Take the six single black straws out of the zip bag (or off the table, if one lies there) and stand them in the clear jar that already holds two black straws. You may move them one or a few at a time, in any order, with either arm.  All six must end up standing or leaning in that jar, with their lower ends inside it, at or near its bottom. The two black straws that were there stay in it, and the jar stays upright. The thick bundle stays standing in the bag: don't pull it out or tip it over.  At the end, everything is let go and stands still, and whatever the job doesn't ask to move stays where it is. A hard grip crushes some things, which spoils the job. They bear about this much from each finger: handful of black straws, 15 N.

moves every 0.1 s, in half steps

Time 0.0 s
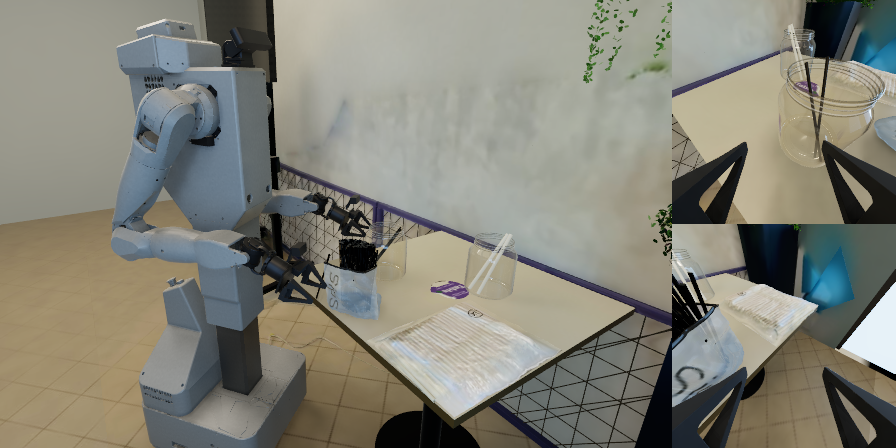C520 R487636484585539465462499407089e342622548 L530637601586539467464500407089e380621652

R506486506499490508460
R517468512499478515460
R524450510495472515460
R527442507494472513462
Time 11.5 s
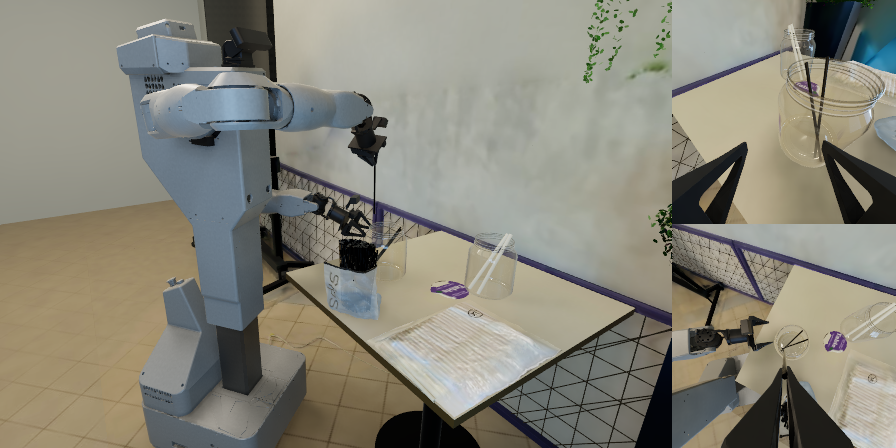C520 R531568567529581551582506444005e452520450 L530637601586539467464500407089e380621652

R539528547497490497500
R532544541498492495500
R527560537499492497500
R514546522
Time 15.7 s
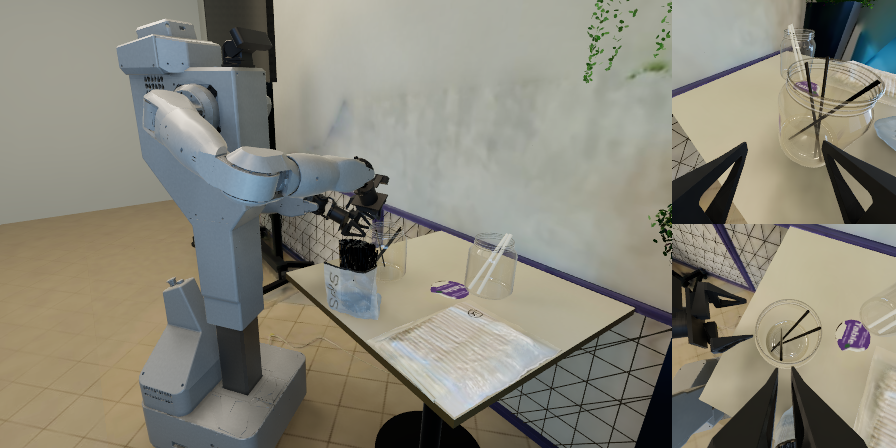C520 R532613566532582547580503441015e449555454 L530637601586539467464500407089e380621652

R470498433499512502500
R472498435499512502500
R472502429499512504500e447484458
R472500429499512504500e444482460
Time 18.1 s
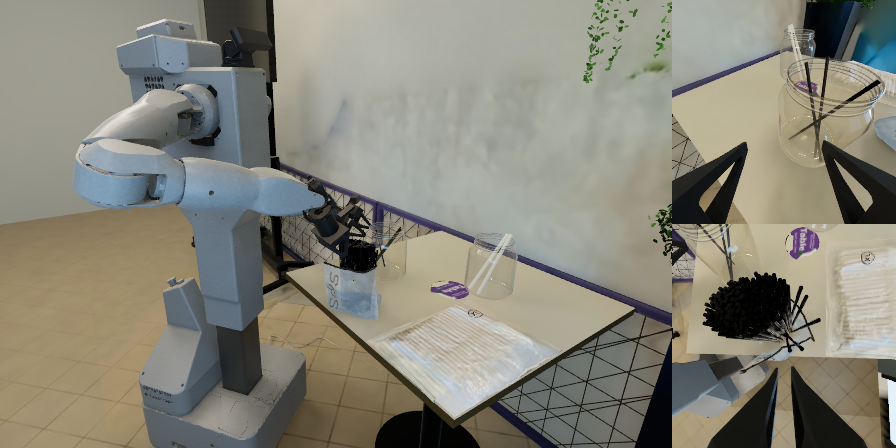C520 R504618505539587530552506415015e395548429 L530637601586539467464500407089e380621652

R516508501
R518506504
R513504505
R511502499
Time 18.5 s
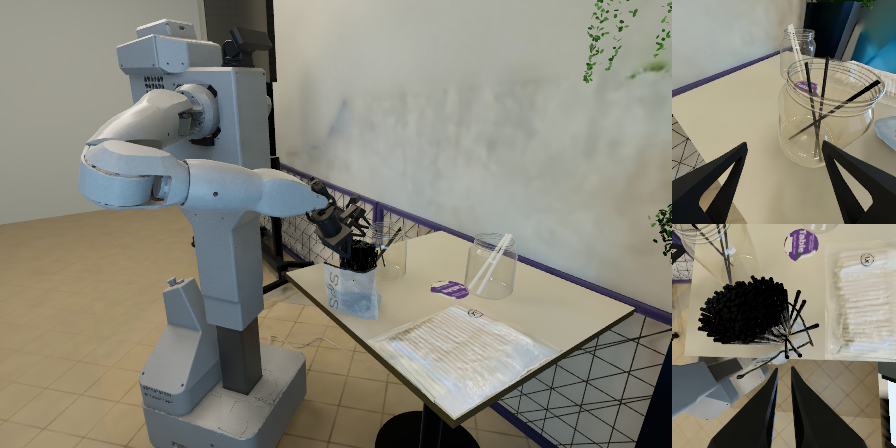C520 R506618506539587530552506415015e397548429 L530637601586539467464500407089e380621652

R508500496
R508500496
R507500498
R507500498
R507500498
R507498498
R508498496
R505498498
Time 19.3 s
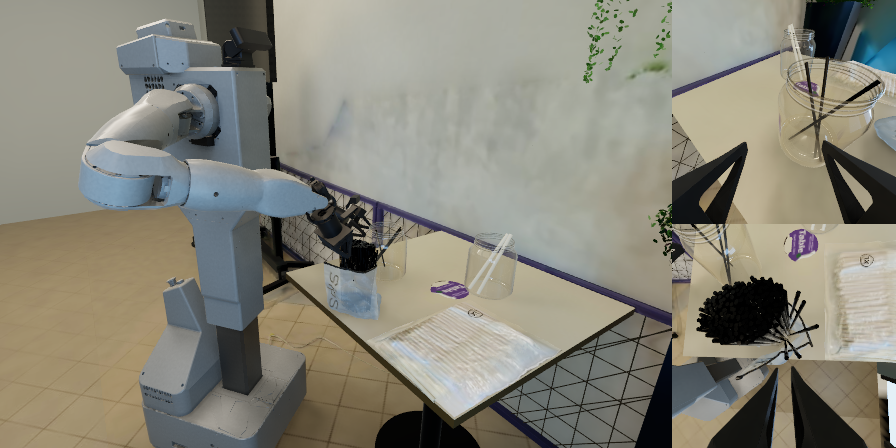C520 R506619506540587530553505415015e397548430 L530637601586539467464500407089e380621652

R505498498
R505498498
R505500498
R505498498
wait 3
R509504505
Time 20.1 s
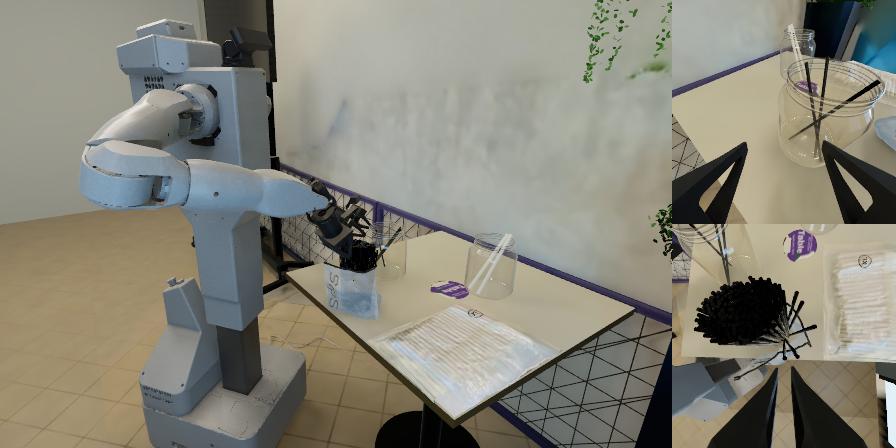C520 R507619505540587530553505415015e397549430 L530637601586539467464500407089e380621652

R515510512
R518514515
R516516516
R511514510
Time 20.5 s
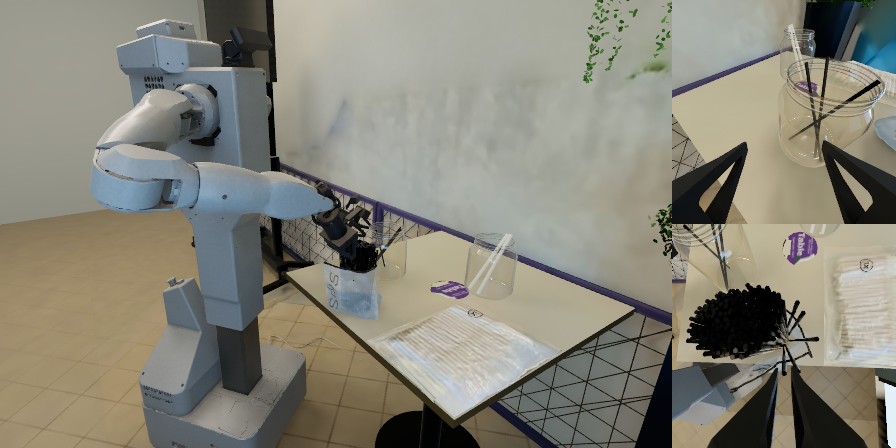C520 R510621508541586529553504415015e401550430 L530637601586539467464500407089e380621652

R506510506
R501506503500502500492
R500502500500502500492
hold
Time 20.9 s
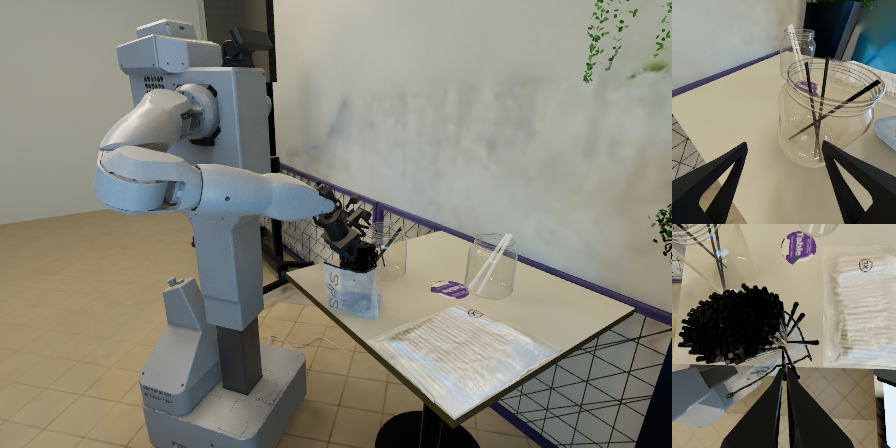C520 R511622508541586528552503415005e402551431 L530637601586539467464500407089e380621652

hold
hold
R497500503
R496476499
R494452498
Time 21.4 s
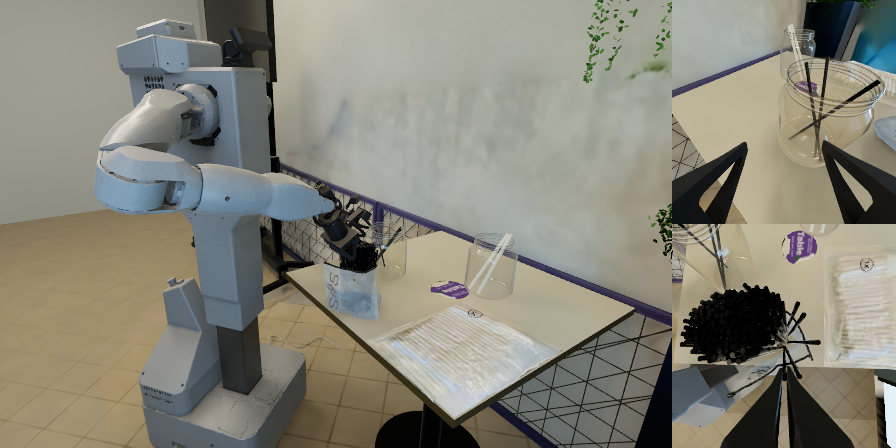C520 R510621508540587529553504415005e401550431 L530637601586539467464500407089e380621652

R492424497502494501500
R497404490501488498500
R500390483497484497500
R498386482494480494500
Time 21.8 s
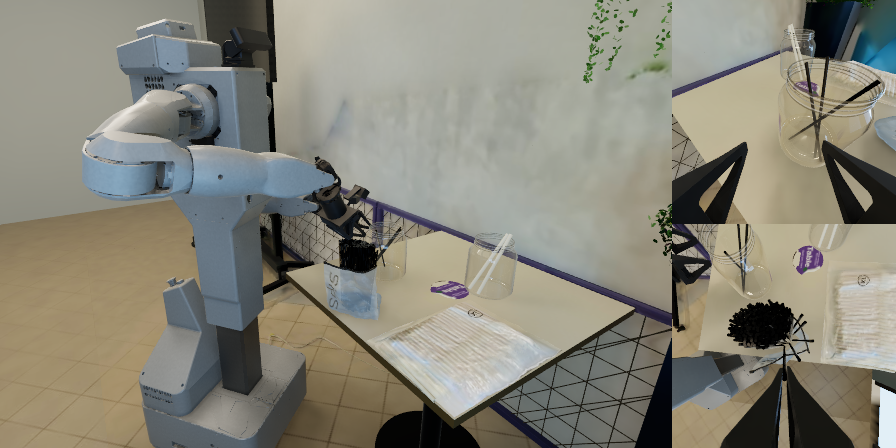C520 R508603508536587534561505421005e399543429 L530637601586539467464500407089e380621652

R498382482496480494500
R498382482496480494500
R500384481494480494500
R497378484494476492500
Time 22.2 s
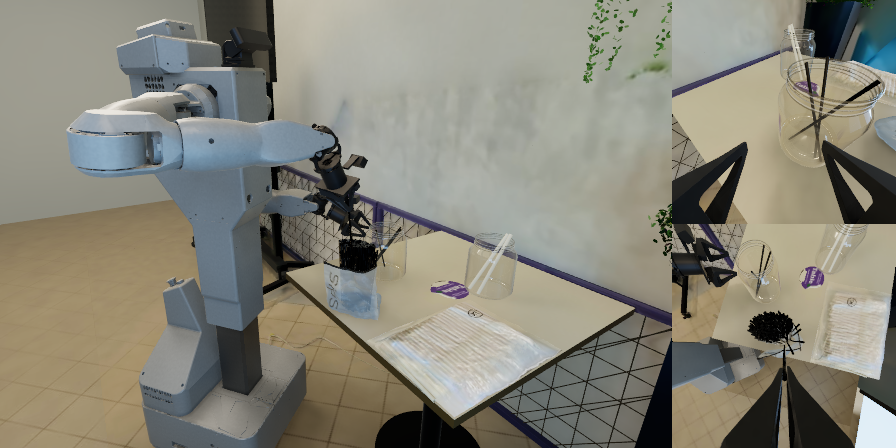C520 R507584506533586538571503430005e397533427 L530637601586539467464500407089e380621652

R494382485496478494500e491440497
R498390480496482494500e491450497
R503426484496490494500
R506470487496500494500
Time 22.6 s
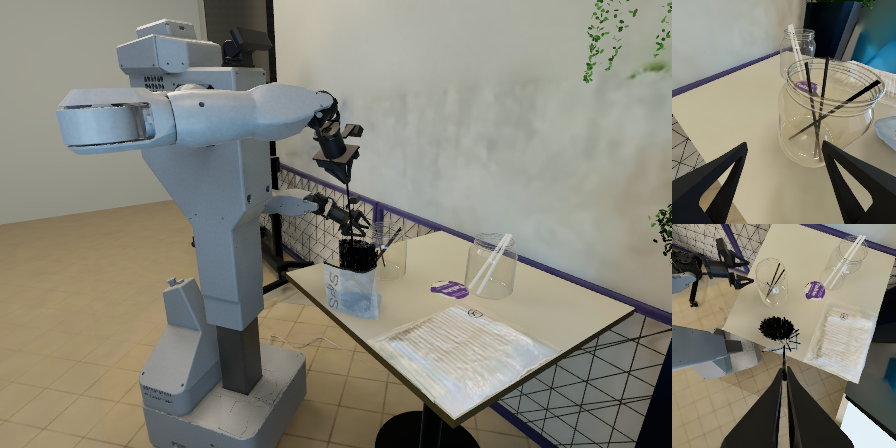C520 R506566505532586540579499438005e396526427 L530637601586539467464500407089e380621652

R502502494
R497508497
hold
hold
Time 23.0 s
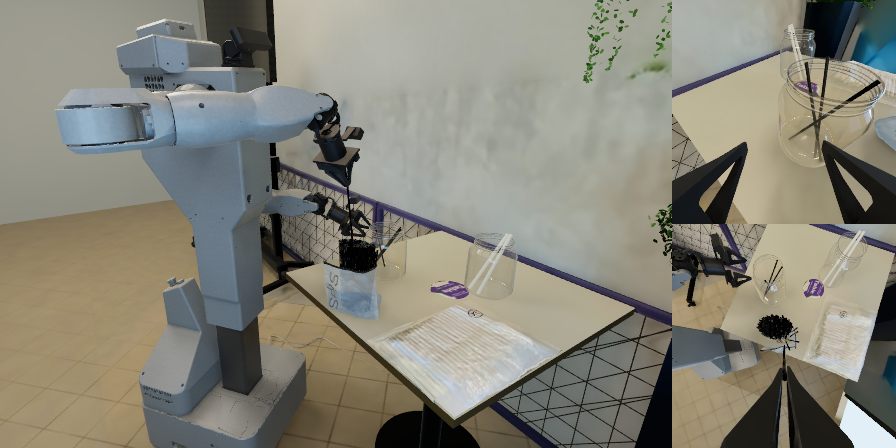C520 R506567504532586539578499438005e397526427 L530637601586539467464500407089e380621652

hold
R507498528501494496500
R516498558505488493500
R511500553504488495500
R507502564505486498500
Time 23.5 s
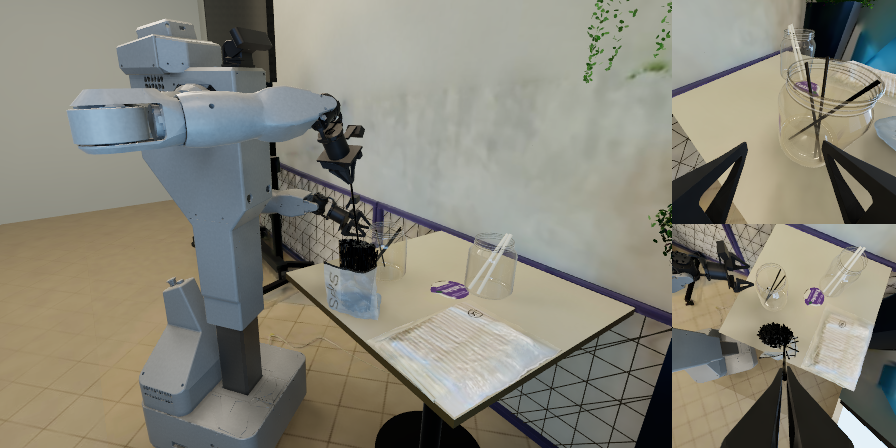C520 R509567511533585541581496442005e401526428 L530637601586539467464500407089e380621652

R512500570505486493500
R515500579505484491500
R507502564506486496500
R507502564506488496500
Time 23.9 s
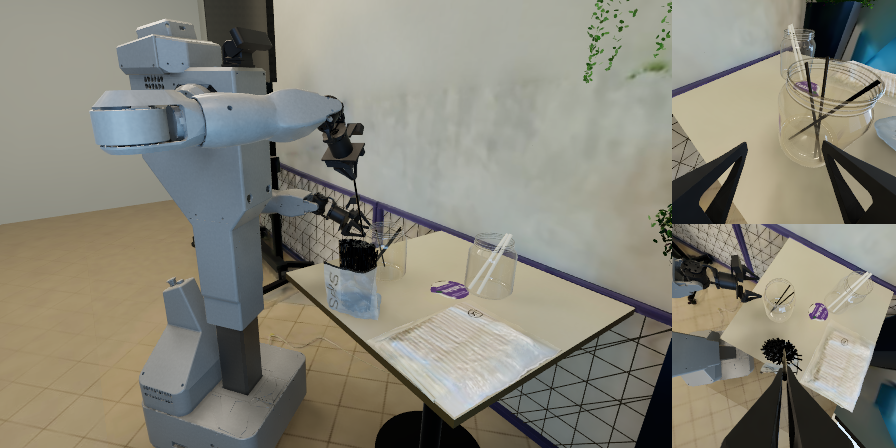C520 R512567523534582546586493449005e410526429 L530637601586539467464500407089e380621652

R512500568505488493500
R515500579505484491500
R507500566504486495500
R508500562504488495500
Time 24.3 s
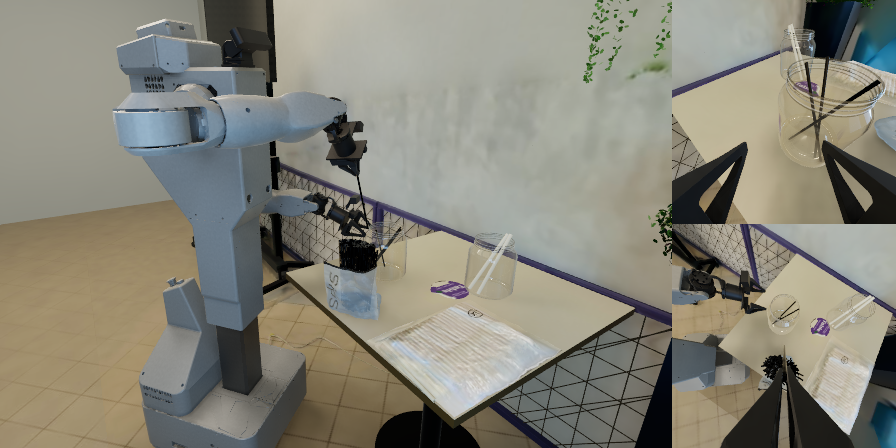C520 R514567535535579551589489456005e418527432 L530637601586539467464500407089e380621652

R513500566505486493500
R516502577505484491500
R511502561504488495500
R513508555502488494500
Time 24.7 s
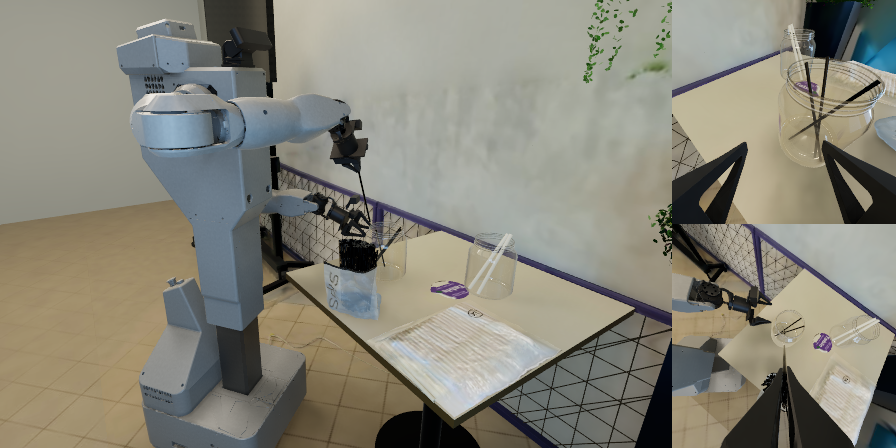C520 R516567548533576556592486464005e428529435 L530637601586539467464500407089e380621652

R520512560503488492500
R527518569501488490500
R512514557502490494500
R513532543501492496500
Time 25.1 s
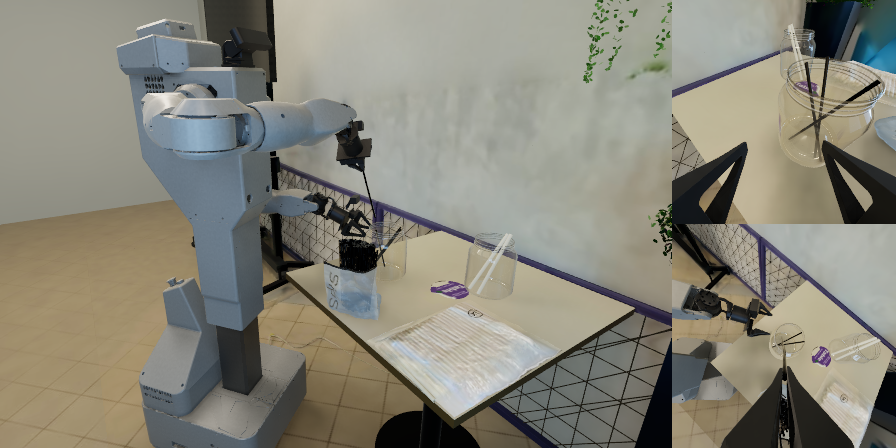C520 R520569559533573560594482470005e436531440 L530637601586539467464500407089e380621652

R520550532
R526566534499498497500
R512546532
R510544527e521546520
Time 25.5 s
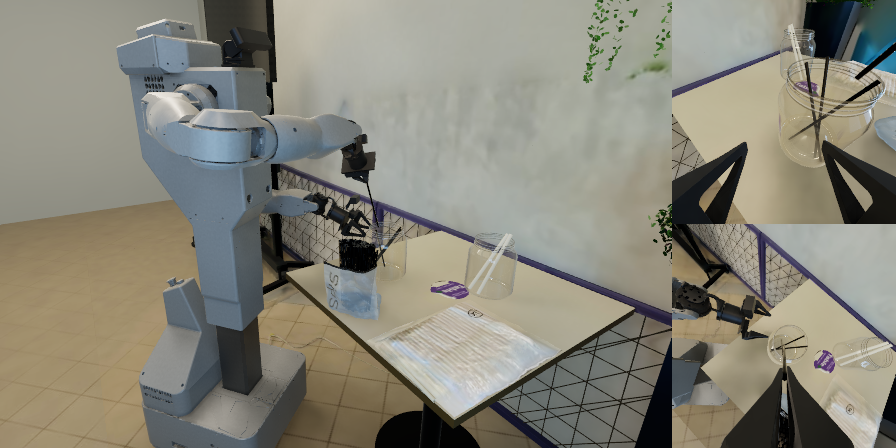C520 R524580564533573560594481472005e442537444 L530637601586539467464500407089e380621652

R516556522e516556520
R522574522
R509566516
R509552522
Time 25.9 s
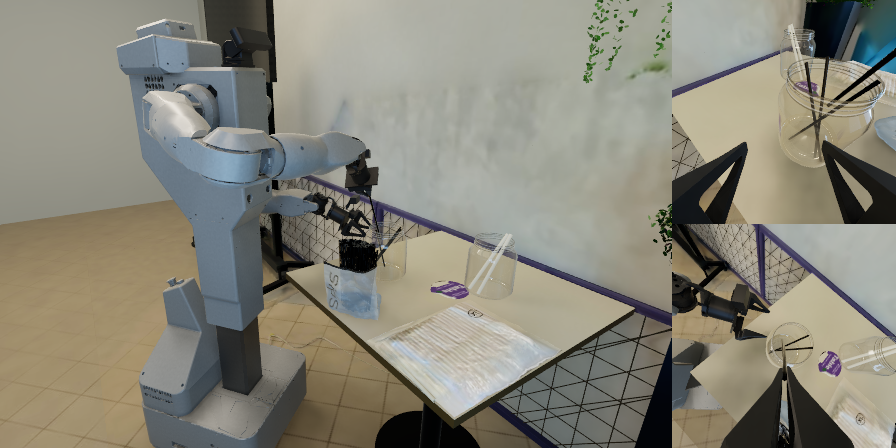C520 R526592567532573560594483471005e444546447 L530637601586539467464500407089e380621652

R517554523
R526564522e514562528
R514548520e509558524
R505566523
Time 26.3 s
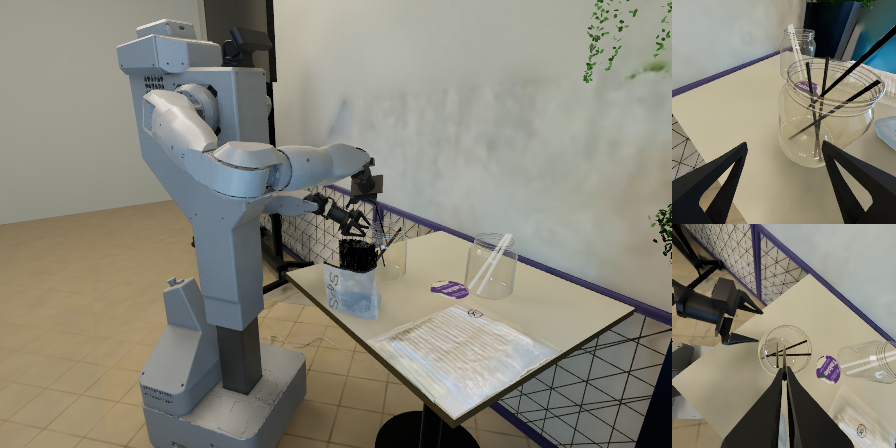C520 R531600570534572561594480471005e447553451 L530637601586539467464500407089e380621652

R511572523
R521572524
R514544522e506550525
R514546522e501556528
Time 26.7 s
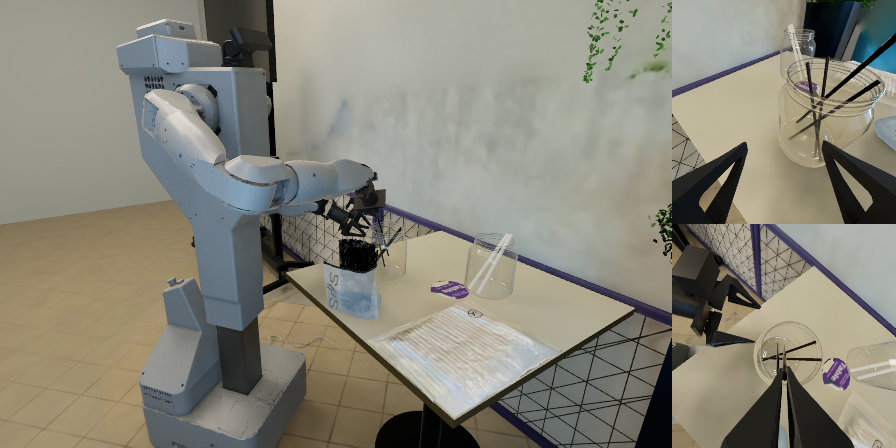C520 R535611574534572560594480471005e449561456 L530637601586539467464500407089e380621652

R512562521
R506558513
R502530513
R502514511e496526511
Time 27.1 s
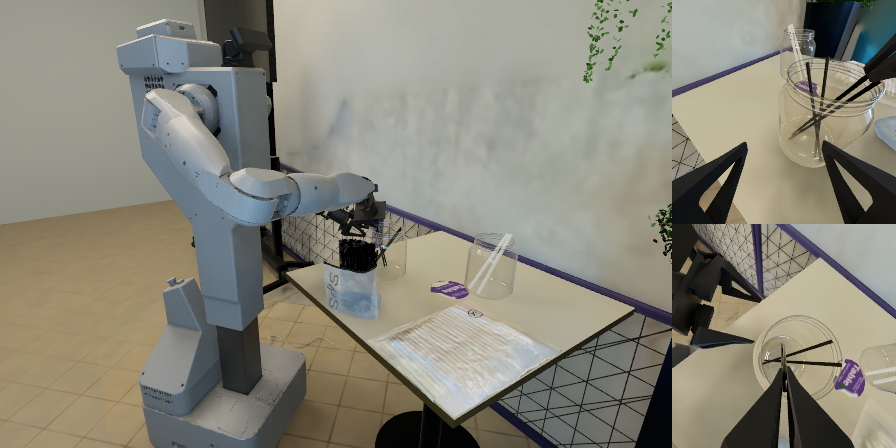C520 R535621576532573560594482471005e449567459 L530637601586539467464500407089e380621652

R508506507501498498517e496524511
R507506505501498498517
R491494497500498500510
R484470490
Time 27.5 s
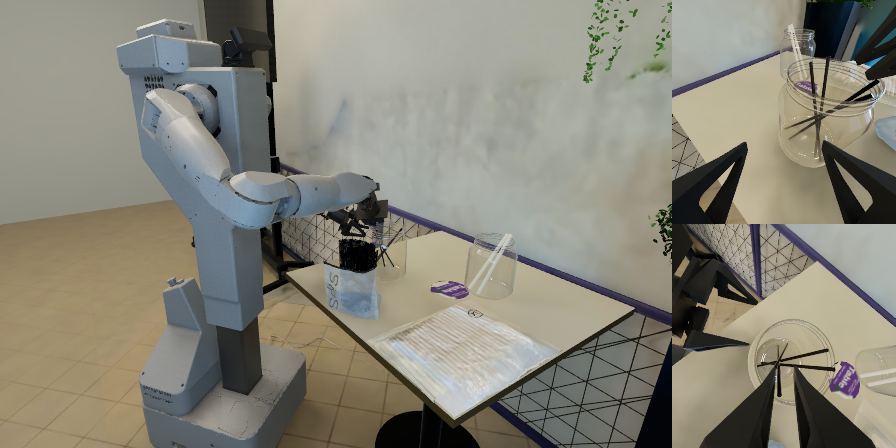C520 R536620576533572561594481472021e449569460 L530637601586539467464500407089e380621652

R483450488
R486450480
R496466488
R497486497
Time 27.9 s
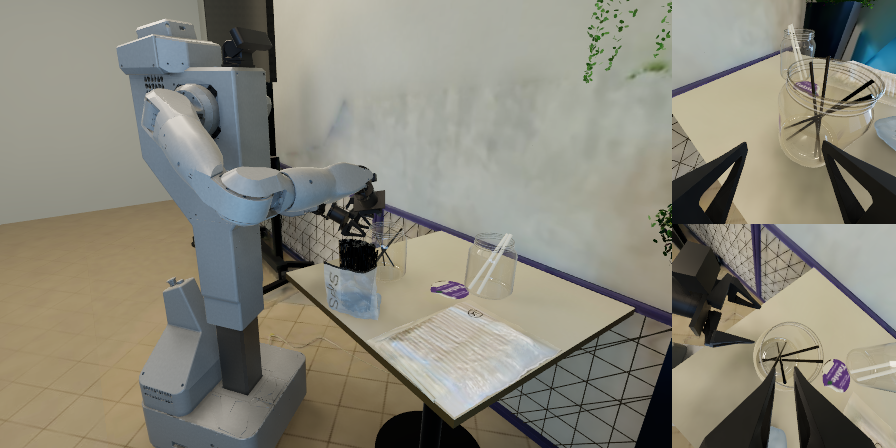C520 R534612573535572561594479472021e447566456 L530637601586539467464500407089e380621652

R497498503
R494500504
R497500503
R497500503
R494500504
R494500504
R497502503
R497502503
R496500505
R494500504
R496500505
R488500479501508504500
R478502452502516507500
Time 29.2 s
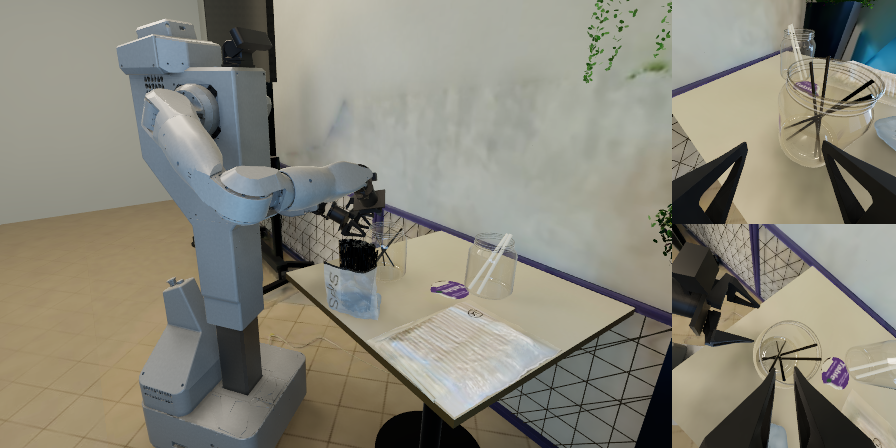C520 R533611572535572560593480470021e445566455 L530637601586539467464500407089e380621652

R468504434503522510500
R473508419501526509500
R474508429501522509500
R471506437503520510500
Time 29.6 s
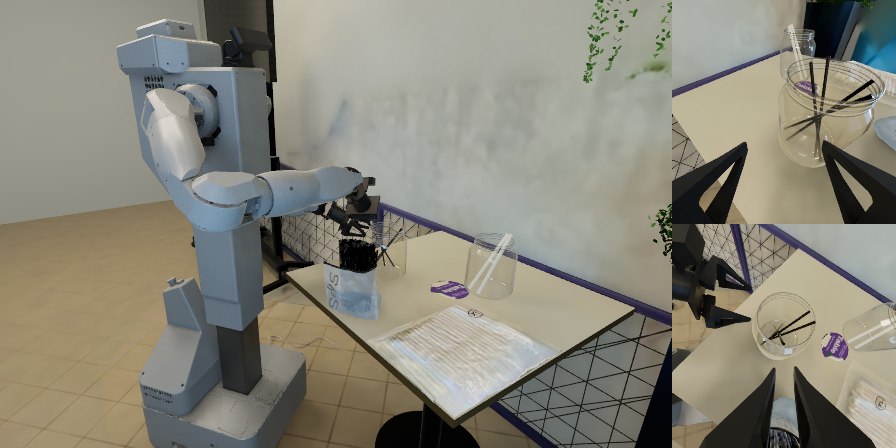C520 R529612557541574554588484454021e433567448 L530637601586539467464500407089e380621652

R470504435503522510500
R470504439502520507500
R470506435501520509500e446482466
R471506431503524510500e445478468
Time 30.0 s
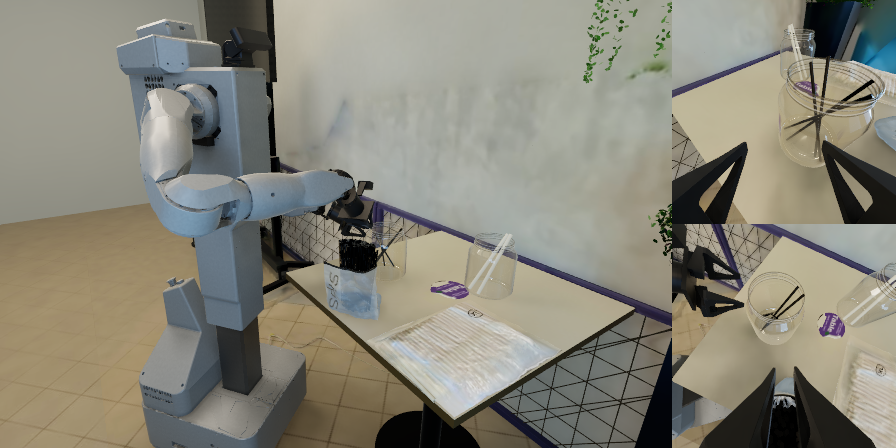C520 R524613545545575549581490442021e422566442 L530637601586539467464500407089e380621652

R474502436502522507500
R476500435500520506500
R475500432502522507500
R470506439503520510500
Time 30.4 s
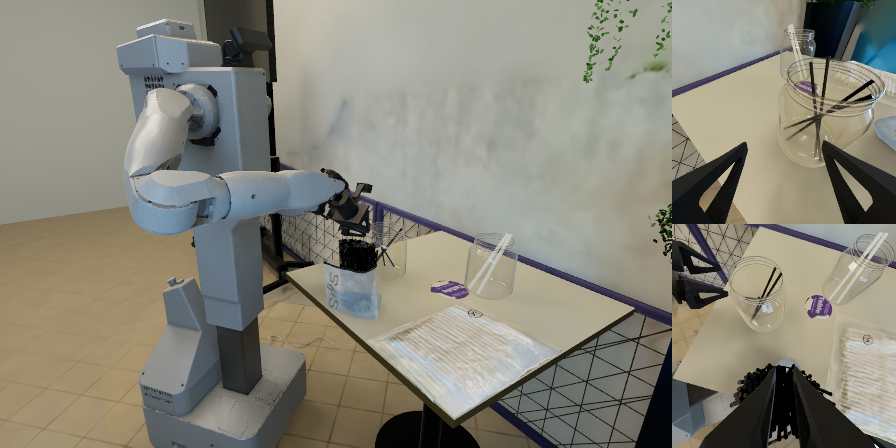C520 R520611532550576542571492430021e412563437 L530637601586539467464500407089e380621652

R467510436503520510500e447474477
R469508432501522509500e447470477
R472502435502522507500
R482496435501522504500
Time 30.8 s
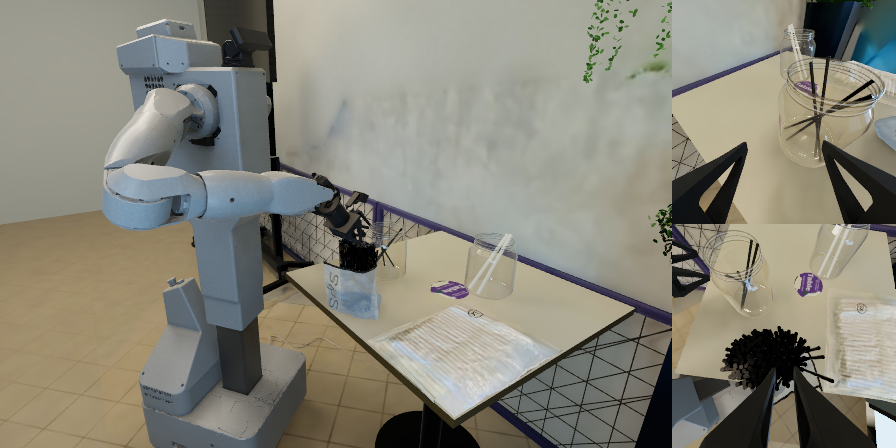C520 R515613518552579534560495420021e402559433 L530637601586539467464500407089e380621652

R477506443502518507500
R476512454504516508500
R479512463502514505500
R486508478501508503500e486478491
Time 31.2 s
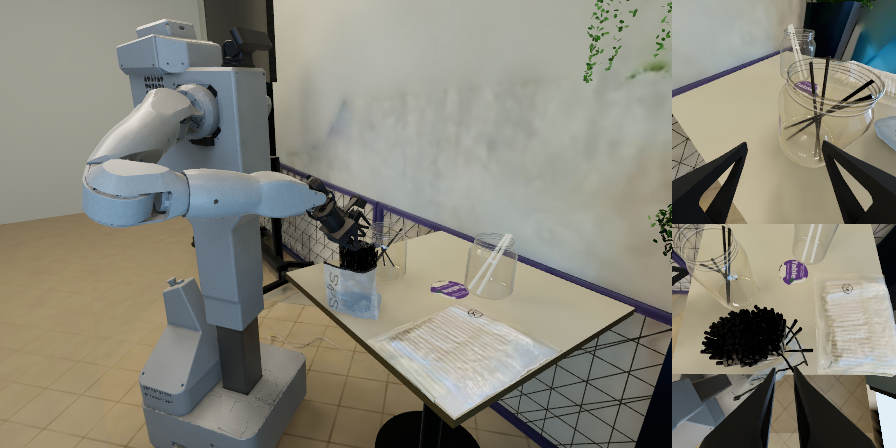C520 R511615509552580529551497414021e395557432 L530637601586539467464500407089e380621652

R490504486503506503500e492476493
R493498483501506503500
R503490480501506498500
R497500484502506501500
